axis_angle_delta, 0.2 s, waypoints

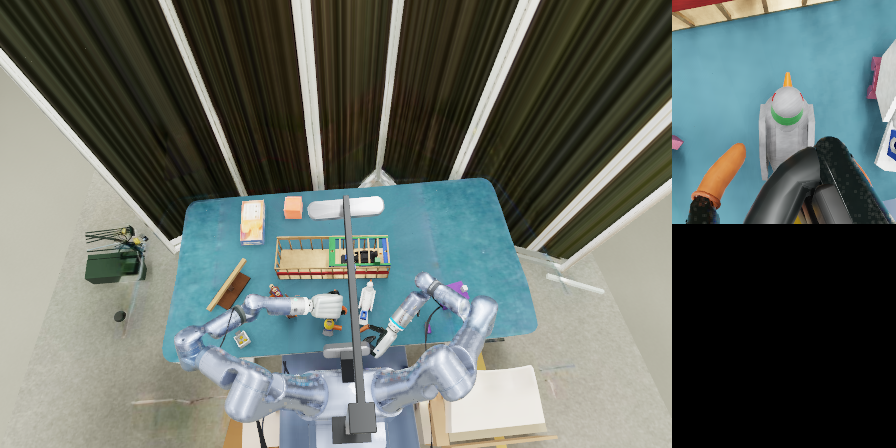R 189 -50 69, 44 58 -69, -89 17 -43, 29, tips -37 93 115, -58 117 140, -43 77 79, -57 76 66, -73 78 57. L 302 40 88, 18 -4 -98, -22 -97 0, 65, tips 17 83 131, 33 143 143, 30 84 80, 44 81 69, 59 84 56. Camera -103 22 1354, 51 -1 -86, -6 -100 -2

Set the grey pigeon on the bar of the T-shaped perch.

right position: -0.3 -0.4 -0.2; rotation: -0.82 0.29 0.49 0.7; gripper: 3.5; thumb: 0.0 0.0 -0.1; little: 0.0 0.0 0.0
left position: 0.0 0.0 0.0; rotation: -0.81 0.57 -0.13 0.1; gripper: 7.1; thumb: 0.0 0.0 0.0; index: 0.0 0.0 0.0
